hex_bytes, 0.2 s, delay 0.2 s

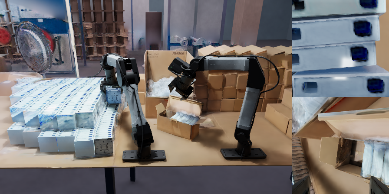R 162 434 1144, -21 76 61, 76 52 -40, 67. L -201 500 1355, 4 93 36, 100 -4 -2, 98. Camera 664, 0 37 93, 100 0 0

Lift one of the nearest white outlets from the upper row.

8577DE7D883770D86050C7FB80180D7F68057F7000
